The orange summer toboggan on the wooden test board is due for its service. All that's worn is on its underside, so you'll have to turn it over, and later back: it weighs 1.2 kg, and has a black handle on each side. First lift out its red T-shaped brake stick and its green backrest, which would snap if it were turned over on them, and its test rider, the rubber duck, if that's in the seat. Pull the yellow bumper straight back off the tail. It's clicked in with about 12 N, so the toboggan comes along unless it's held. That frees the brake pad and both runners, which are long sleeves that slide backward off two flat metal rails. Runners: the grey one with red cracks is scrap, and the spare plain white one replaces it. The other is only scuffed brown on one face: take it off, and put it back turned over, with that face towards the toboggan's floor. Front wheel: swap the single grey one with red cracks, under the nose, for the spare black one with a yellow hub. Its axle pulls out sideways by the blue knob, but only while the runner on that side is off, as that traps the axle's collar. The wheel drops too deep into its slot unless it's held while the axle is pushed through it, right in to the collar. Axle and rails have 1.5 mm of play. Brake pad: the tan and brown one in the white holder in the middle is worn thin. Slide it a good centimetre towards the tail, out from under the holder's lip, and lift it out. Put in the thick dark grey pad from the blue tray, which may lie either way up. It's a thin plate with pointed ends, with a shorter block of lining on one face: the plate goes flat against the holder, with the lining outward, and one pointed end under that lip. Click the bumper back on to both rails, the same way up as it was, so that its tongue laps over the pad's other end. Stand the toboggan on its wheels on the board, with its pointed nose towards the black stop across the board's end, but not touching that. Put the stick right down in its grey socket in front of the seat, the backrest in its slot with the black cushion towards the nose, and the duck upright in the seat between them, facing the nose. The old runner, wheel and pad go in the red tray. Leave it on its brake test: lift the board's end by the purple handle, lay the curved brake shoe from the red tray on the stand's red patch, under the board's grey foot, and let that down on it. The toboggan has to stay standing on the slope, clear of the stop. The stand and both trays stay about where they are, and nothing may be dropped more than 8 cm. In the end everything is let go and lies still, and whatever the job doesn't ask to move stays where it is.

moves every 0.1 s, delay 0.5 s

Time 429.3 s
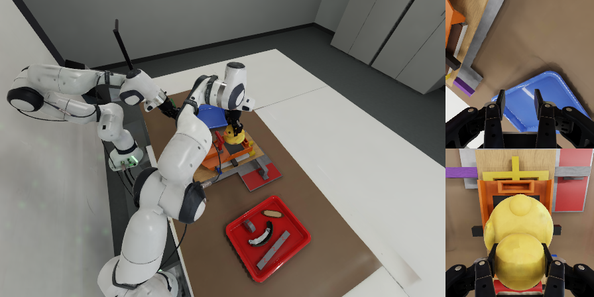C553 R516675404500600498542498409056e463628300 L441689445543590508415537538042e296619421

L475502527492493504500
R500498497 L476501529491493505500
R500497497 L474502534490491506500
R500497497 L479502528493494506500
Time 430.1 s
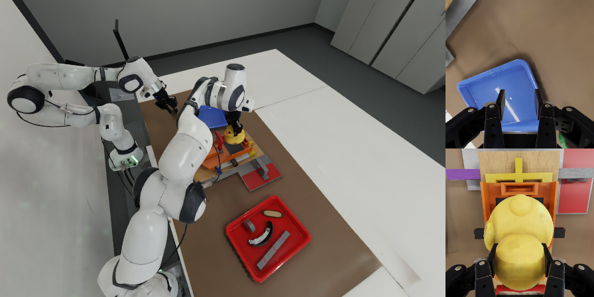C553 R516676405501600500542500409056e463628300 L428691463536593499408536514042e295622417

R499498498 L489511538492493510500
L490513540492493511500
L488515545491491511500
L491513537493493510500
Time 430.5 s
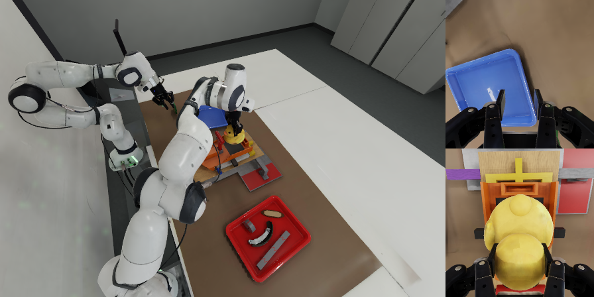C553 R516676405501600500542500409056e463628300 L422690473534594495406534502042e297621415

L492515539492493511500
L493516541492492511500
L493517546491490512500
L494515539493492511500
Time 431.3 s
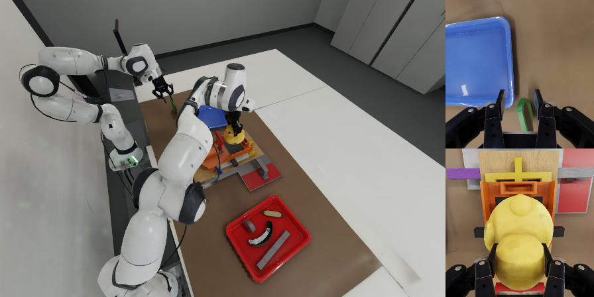C553 R516676405501600500542500409056e463627299 L415695496525596487405521477042e314608423

L499517528493493509500
L501518521493494507500
L502518518494495506500
L503518515494495505500
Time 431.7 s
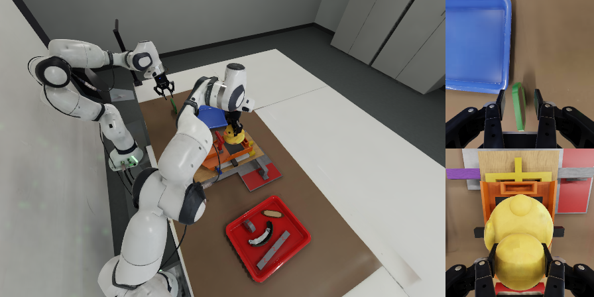C553 R516676405501600500542500409056e463627299 L414697506519597484406514468042e323604429

L504514510495496504500
L504514505495498503500
L505514502496499502500
L505515500496499501500
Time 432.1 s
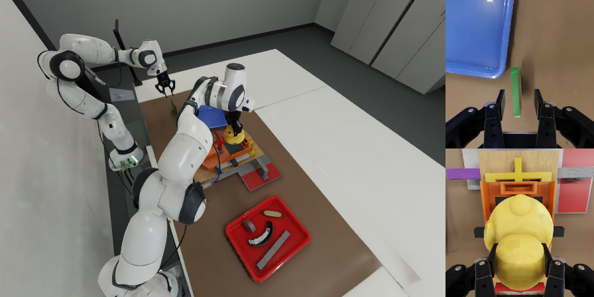C553 R516676405501600500542500409056e463627299 L412701515514597482408506461042e332601435

L505515499497500500500
L505516500497500500500
L506517500
L506515500
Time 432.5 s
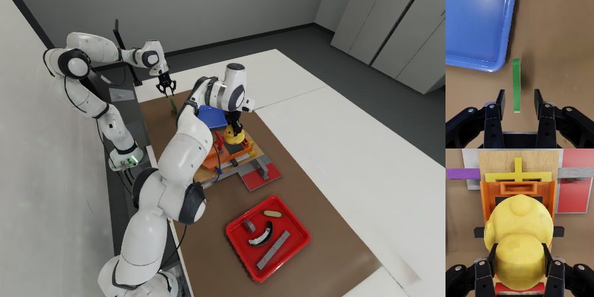C553 R516676405501600500542500409056e463627299 L411704518511598481409502458042e337601439

L506514499
L506512499
L506510498
L505510498
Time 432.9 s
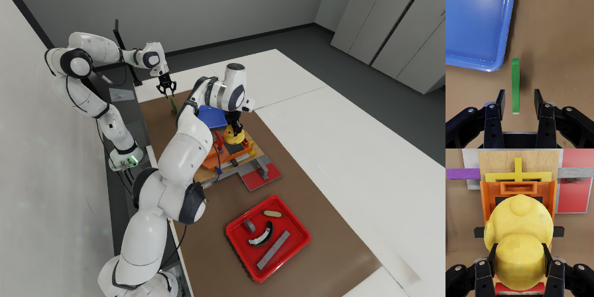C553 R516676405501600500542500409056e463627299 L411706518510597480410501457042e338601439

L505510498
L505510498
L506510498
L506510498
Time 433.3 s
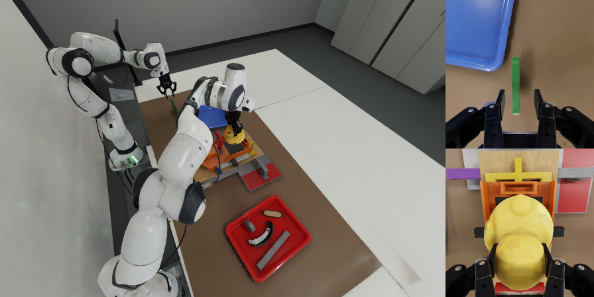C553 R516676405501600500542500409056e463627299 L411707519510597480410500456042e339601440

L505509499
L504508499
L504507499
L504506499
L504506499
L504506499
L503506499
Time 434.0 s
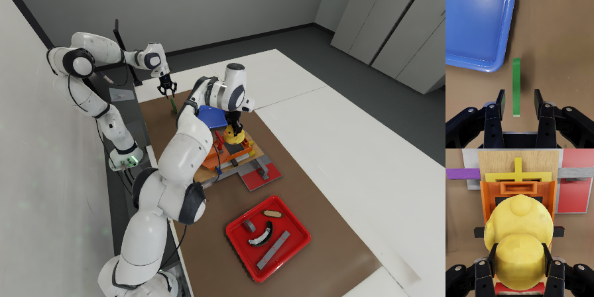C553 R516676405501600500542500409056e463627299 L412708518510597479410500456042e340600440

L502505500
L501503500
hold
hold
hold
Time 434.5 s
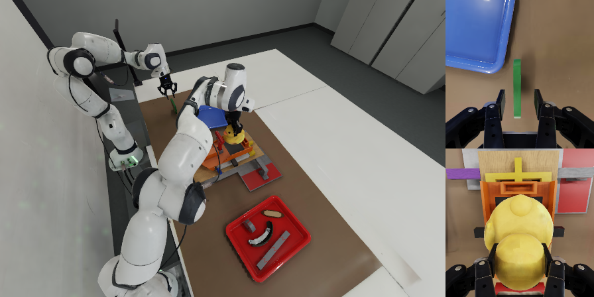C553 R516676405501600500542500409056e463627299 L412708518511597478410500457042e341600441

hold
R501506500501501497490 L501506500
R502511501502501495490 L501514500
R501518499502500496490 L501522500
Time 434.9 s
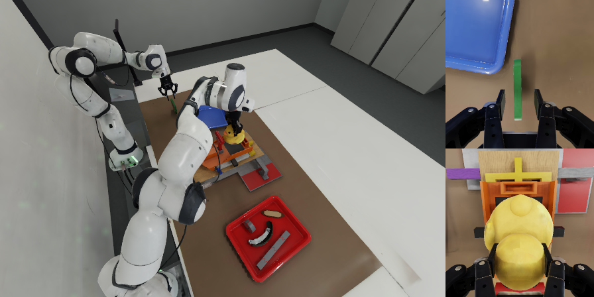C553 R516676405501600500542500409056e463627299 L412710518510597478410500457042e342600441

R498522496 L500529499
R497523494 L500530499
R499524494 L500529498
R501523495 L500520498
R502521496 L500511498
R503516496 L500504498
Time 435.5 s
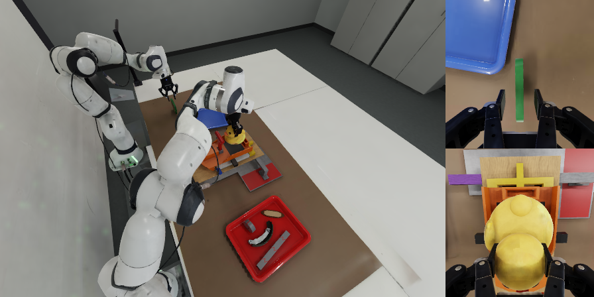C553 R516680406504600503542501409056e462625297 L413713519511597478410501457042e344600442

R502513496 L501501497
R501509495 L501500497
R501508495 L501500497
R501505496 L501500497
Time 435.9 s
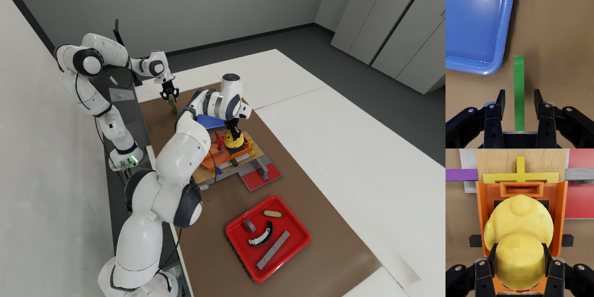C553 R515686406504600503543500410056e461623296 L413720519510597478410500457042e347601444

R501505496 L501500497
R501505496 L501500497
R500506496 L500500498
R501505496 L500500498
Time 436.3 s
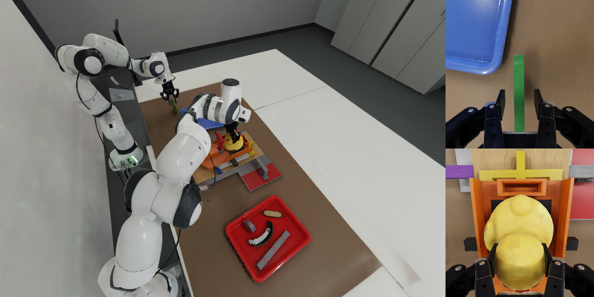C553 R515691406504600502543500410056e461622295 L413720519510597478410500457042e348601445

R501503497
R502503497
R502503497
R502503497
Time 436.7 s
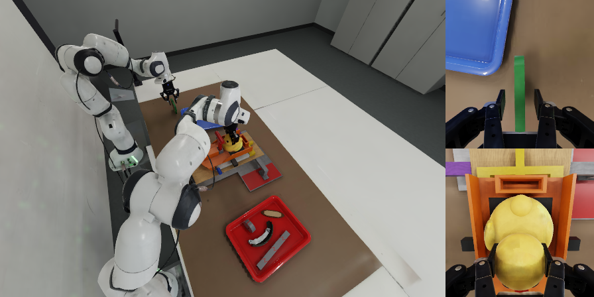C553 R514693405504600502543500410056e460621294 L413721519510597478409500457042e348601445

R502503497
R502503497
R502503497
R502503497
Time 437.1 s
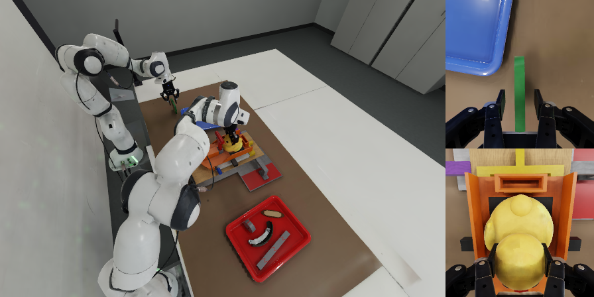C553 R514693405505600503543501410056e460621294 L413721519510597478409500457042e347601445

R502503498
R502503498
R502503498
R502503498
R502503498
R502503498
R502503498
R502503498
R502503498
R501503498
R501501499 L499500500500501500460
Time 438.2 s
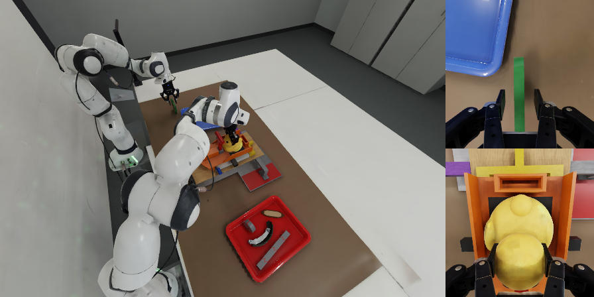C553 R514693405505600503542501409056e460621294 L413721518511597478409500457042e347601445

R500500500 L499500500500501500460
R500500500500500500532 L499500500500501500460
R500500500500500500532 L500500500500501500476
R500500500500500500532 L500500500500501500487
R499498502501500500524 L500500500500500500487
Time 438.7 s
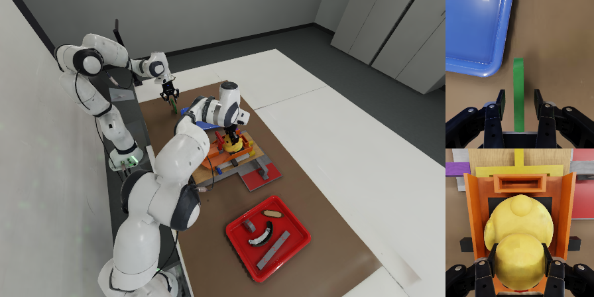C553 R514693405505600503542501409056e460621294 L413720518511597478409500457041e347601444

R497493506502499500512 L500500500500500500487
R496491508
R496491508
R496491508
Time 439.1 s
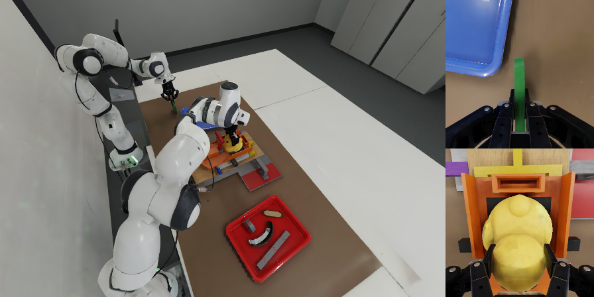C553 R515695403505600502541500409076e460621294 L413720518511597478409500458013e347601444

R496491508
R496491508
R496493507
R496495505
R498497505 L500489500
R498499504 L500478500
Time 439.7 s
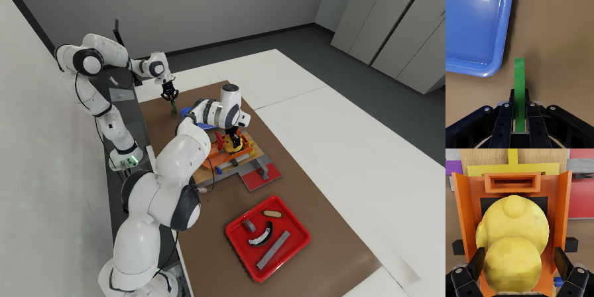C553 R515695403505600502541500409088e460621293 L413720518511597478409500458013e347601444

R497487504 L508465496
R497475504 L515455492
R496456503500500500478 L531448485
R494441501499500501478 L544446480501500503490
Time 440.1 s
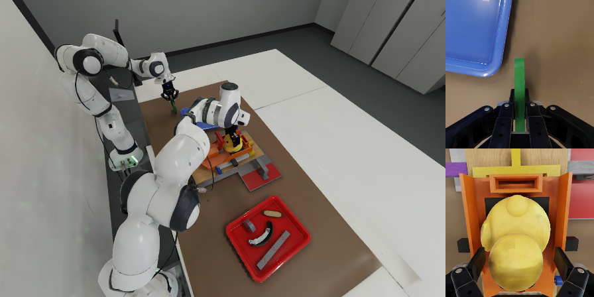C553 R514693404505600503542500409088e460620293 L413720518511597478409500458013e346601444

R495431501499503501480 L552447476501500504490
R496427502499505502495 L556449475501500504490
R500443500499507502500 L551456478500499504490
R502461500499507502500 L545461482500499504490
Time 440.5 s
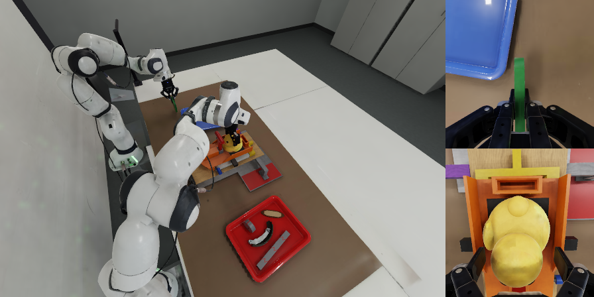C553 R515689404506600504542501409087e459620293 L417711516514596477409503458013e343600442

R505478501499507502500 L540466484499498504490
R505492503498506502500 L529476490499498504490
R506496500498509502500 L531477491499498504490
R507497497498513502500 L534477490499498504490
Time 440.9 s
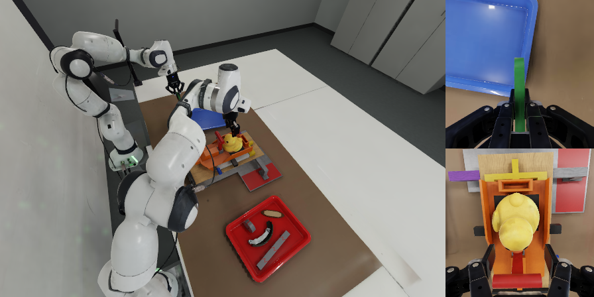C553 R513670402506600503540501408066e459619293 L430698508514597478409503459013e341600440

R507496493498516502500 L539475488499498504490
R505497494498513502500 L534481491499499504490
R505498492498514502500 L537482490499499504490
R505499490498515503500 L539482489499499504490
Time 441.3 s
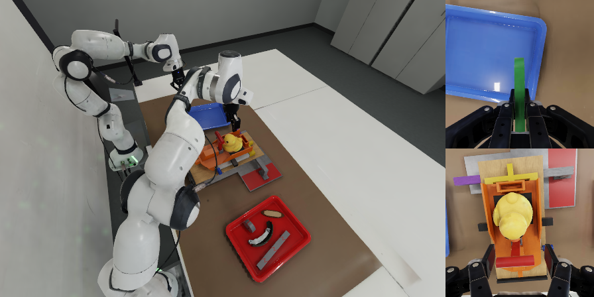C553 R514661400505600502534500406066e460621294 L440688502513597479409504459013e342600439

R506500487498516503500 L543480486499498504490
R504500489498513503500 L537484489499498505490
R504499486498514503500 L539487486499498505490
R503499483498515503500 L541489484499499505490
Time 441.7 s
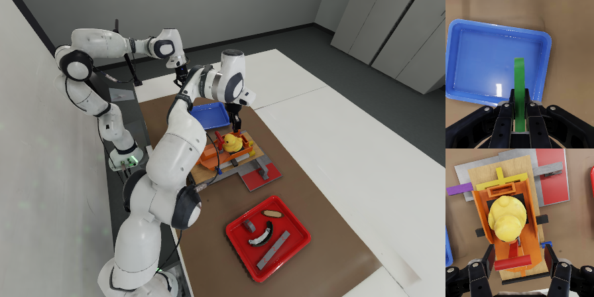C553 R516659397505600500521499402066e461622295 L449680497514597479409504459013e345600439

R503498480498517503500 L545488481499499504490
R501499482498513504500 L538492485499499504490
R500500480498514504500 L539494482499498505490
R501501478498515503500 L541497480499498505490
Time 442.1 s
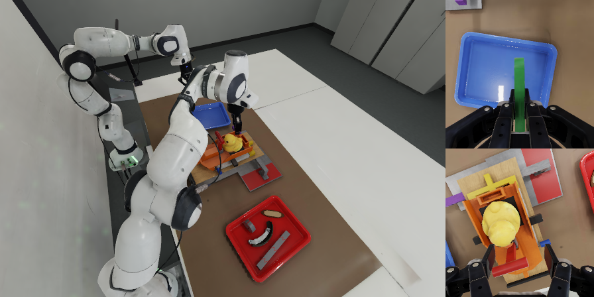C553 R519660394505600497507497400066e461622294 L458674492514597479409504459013e349600440

R501502476497517503500 L545497476499498504490
R499502479498514503500 L539499480499499504490
R499501479498514503500 L540502479499499504490
R499501478498515503500 L541504477499499504490
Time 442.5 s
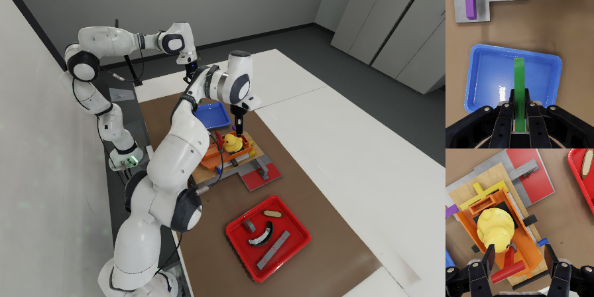C553 R522659390505600496494496400066e462621293 L466670487514597479409505459013e353600440

R501501476497517503500 L544505474499498504490
R499502480498514503500 L538505478499498504490
R499502479498514503500 L541505477499498504490
R500502479498515503500 L543506477499498503490
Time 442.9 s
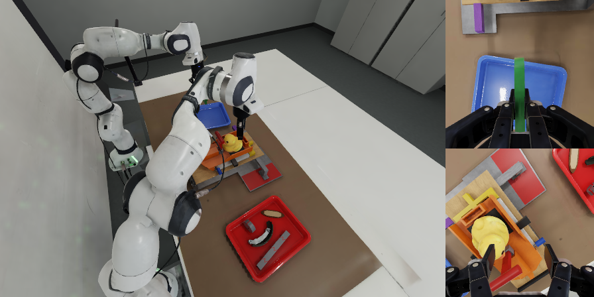C553 R524659385504600493480494402066e461619291 L475668480514597479409504459013e358601441

R500502477497517503500 L547505474499498503490
R499501480498514503500 L540506479499499503490
R499501480498514503500 L542507477499499503490
R499501480498515502500 L543507475499498503490
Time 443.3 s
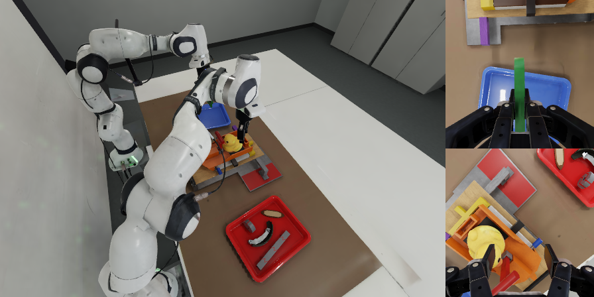C553 R526659379503600491467493406066e461618289 L484668472513597479409504459013e364602441

R500501477497517502500 L546507471499498503490
R498501481498514502500 L540507476500498503490
R499501480498514502500 L540508474500499503490
R499501480498515502500 L540508473500498503490
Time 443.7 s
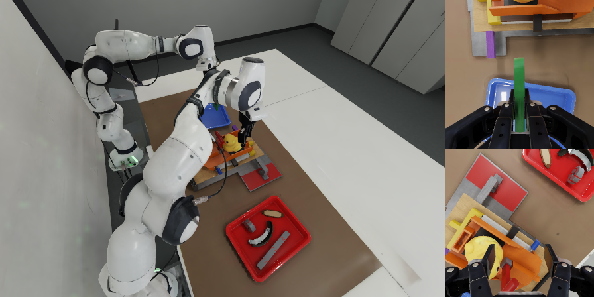C553 R528659374502599489454491412066e461616287 L493667464513597478409504460013e370603441

R500501477497517502500 L542508469500498504490
R499501481498514502500 L536508475500498504490
R499500481498514502500 L535509473500499504490
R500500481497515501500 L535510472500499504490
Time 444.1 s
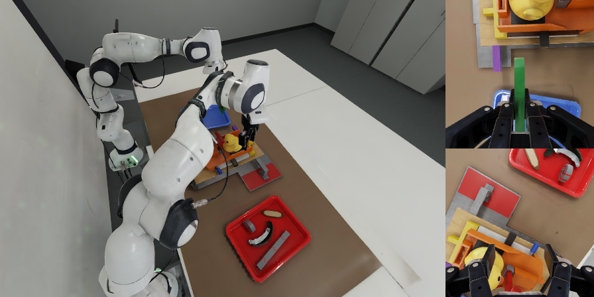C553 R531659368501599486440489420066e461615285 L503667455514597478409504460013e377606440

R500500478497517501500 L536510468500499504490
R499501482498514501500 L530510473501498504490
R500501481498514501500 L530511471501498504490
R500501480497515501500 L530511470501498504490
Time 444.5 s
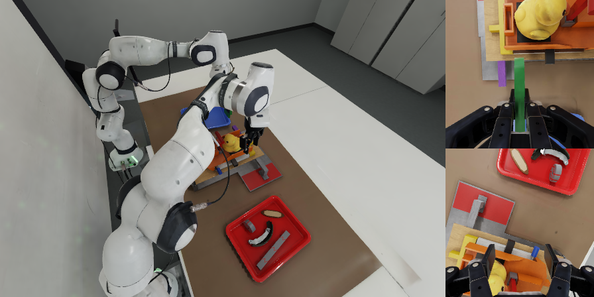C553 R533659363500599484430488430066e461614283 L511667445514597478409504459013e383609439

R501500478497517500500 L531511467502498504490
R500500482497513501500 L527511474502499504490
R501500480497514500500 L528512473503499504490
R502501478496516500500 L529512472503498504490
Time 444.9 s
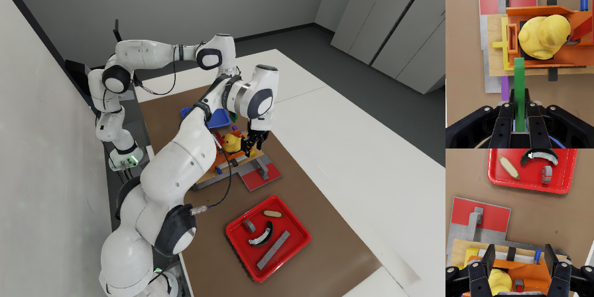C553 R535659359499598482421488440066e461613282 L517666436514596477409503460013e389611438

R502501477496517499500 L529512472503498503490
R504502473495521498500 L529519473503498503490
R505503470495523497500 L527526477503498503490
R506505468494526497500 L521534487503498503490
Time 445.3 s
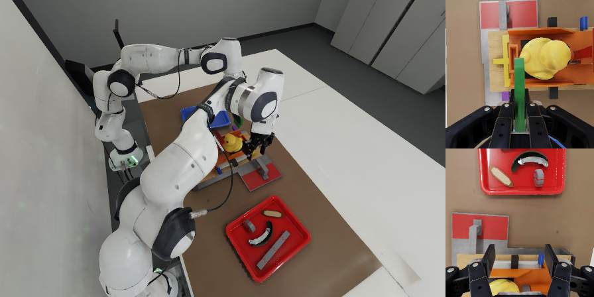C553 R537660353497598480413487452066e461613281 L523666425513596476409503460013e395615436

R507507466493526496500 L516539496502498503490
R507510467493526496500 L513532503502497503490
R507513467492525495500 L509524506502497502490
R508519466493519496500 L507517506502497502490
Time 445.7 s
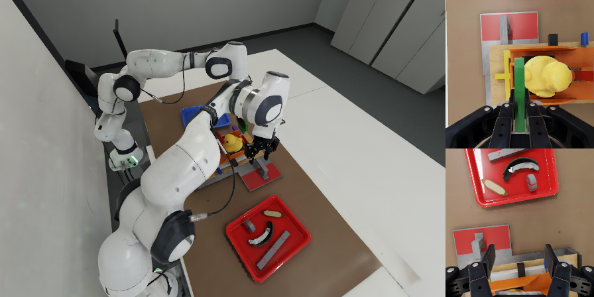C553 R539660347495597477405488471066e462612279 L529667414513596476408503460013e401620433

R510525464495514497500 L506514506502498502490
R510525469497509497500 L505514506502498502490
R509530470498507497500 L505514506502498502490
R507533471498506497500 L505514506502498502490
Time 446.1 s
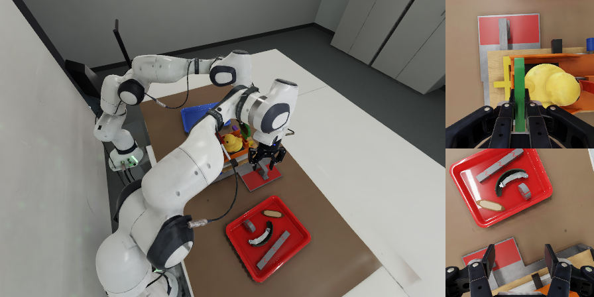C553 R543663338492596474400491498066e462611277 L532673411512596476408502460013e404623432

R507537472498505497500 L505514506502498502490
R504530478498504498500 L505514506502498502490
R504531478498504498500 L505513505502498502490
R505532479498505497500 L505510503
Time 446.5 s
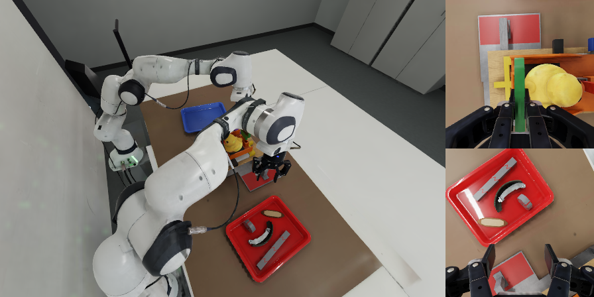C553 R546671329490595471401493510066e461610274 L532673411512596476408502460013e404623432

R508536477498505496500 L505504502
R506530480498504497500 L504500501
R506531479498504497500 L504497501
R507532479498505497500 L504497501
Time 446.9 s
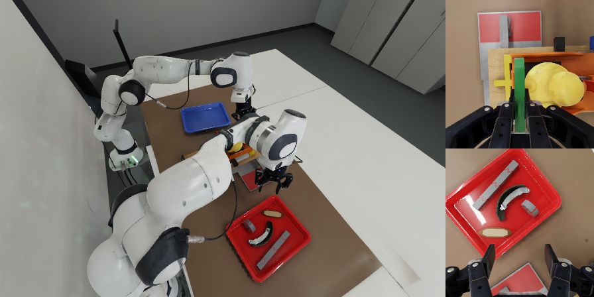C553 R548680323489595470401493514066e461608272 L532675412511597478409501459013e405623432

R509535477498506497500 L503498500
R507528481499505497500 L503499500
R508530480498504497500 L503499500
R510533480498504497500 L503499501
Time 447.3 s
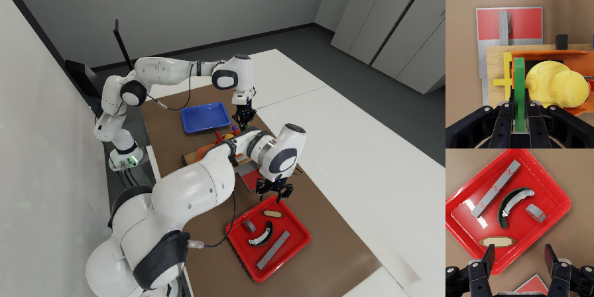C553 R551692316489594469402495519066e461608270 L532677413510597478409501459013e406624432

R511537479498505497500 L503499501
R511531482498504497500 L503499501
R511530485497504497500 L503499501
R510527489497503497500 L503499501
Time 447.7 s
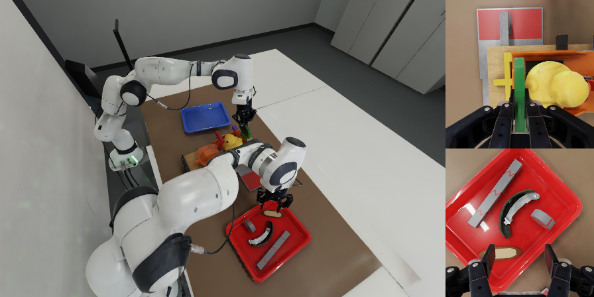C553 R552701311489594469403496523066e461608269 L532677413511597478409501459013e406624432

R510526491497503497500 L502500500
R510523492497502497500
R510520493497502498500
R510516495498502498500
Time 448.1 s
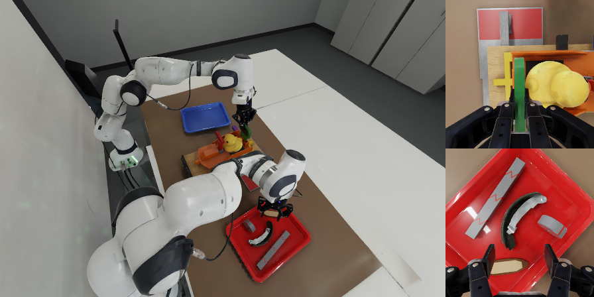C553 R553710306488595469404497527066e462608269 L532677413511597478409501459013e406624432

R509513496498501498500
R509512498
R508512499
R508512499
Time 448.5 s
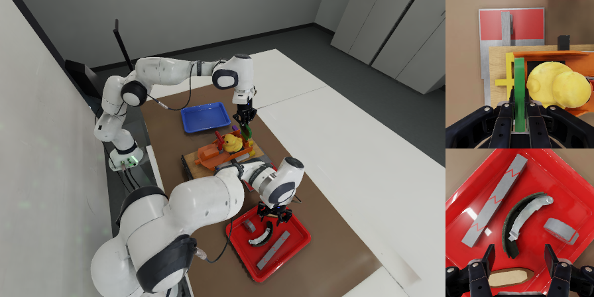C553 R554718303488594469404498529066e464609270 L533677413511597479409501458013e406625432

R507511499
R507508499
R507506499
R508503500
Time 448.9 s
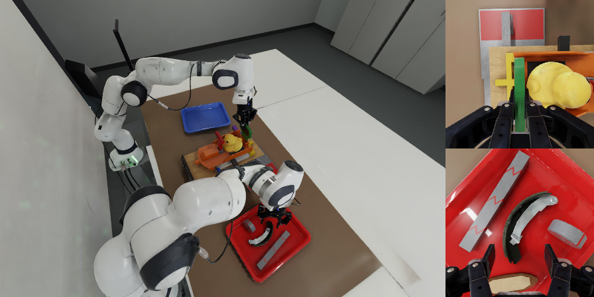C553 R554721302488594469405498530066e465610271 L533677413511597479409501458013e406625432

R508502500
R508502500
R508502500
R508502500
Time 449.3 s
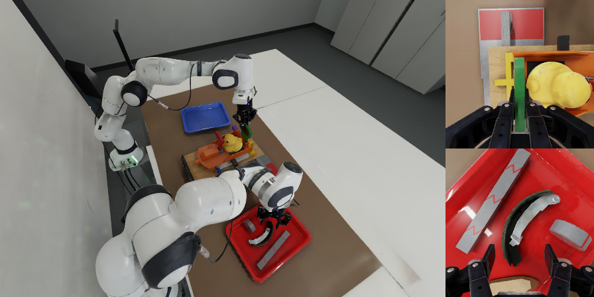C553 R554724302489594468404498529066e466610271 L533677413511597479409501458013e406625432

R507502499
R506501499
R505500500
R505499501
R505499501
R504499501
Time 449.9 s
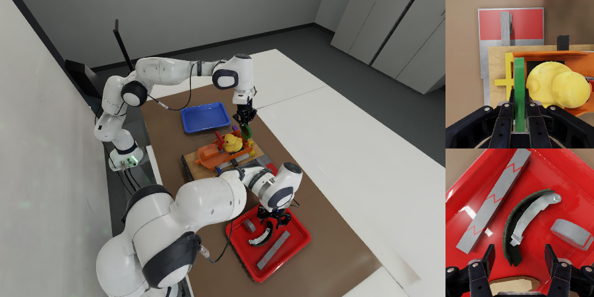C553 R555724302489594468405499530066e466611271 L533677413511597479409501458013e406625432

R504499501
R504499501
R504499501
R504498501
R504498501
R503499501
R502499500
R502499500
R502499500
R502499500
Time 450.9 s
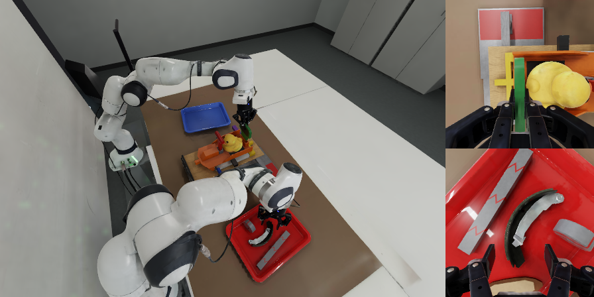C553 R556725302490594468405500530066e466611272 L533677413511597479409501458013e406625432

R502499500
R502499500
R502499501
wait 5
R498499499
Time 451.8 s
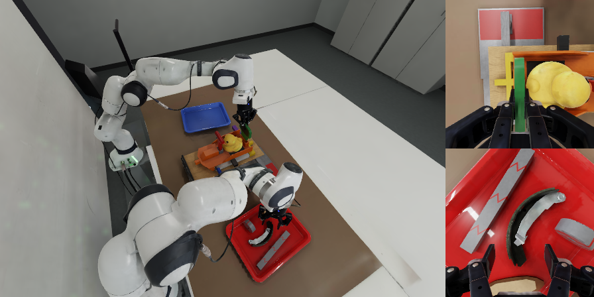C553 R556725302490594468405500530066e466611272 L533677413511597479409501458013e406625432

R498507499 L500505500
R498516499 L500510501
R498524499 L500515501
R499528500 L500517501
R499526501 L500515500
R498523501 L499514500
R497519502 L499512500
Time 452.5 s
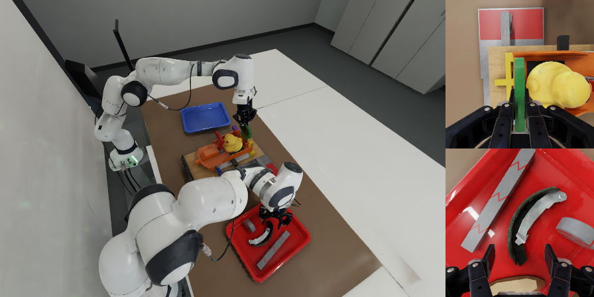C553 R557725302490594467405500530066e467612273 L533677413511597479409501458013e407625432

R497515502 L498511500
R496513502 L498510500
R495510502 L498510500
R495507502 L498511500
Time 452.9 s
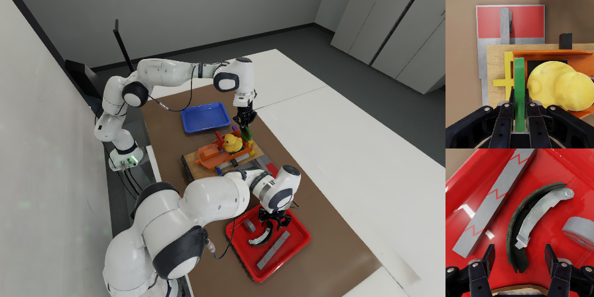C553 R557732301490593465405500530066e469614275 L533681413510597479409500458013e407626432

R495505502 L498511500
R495504502503501500500 L498510500
R495503502503501500500 L498507500
R494503502503500500500 L498504500
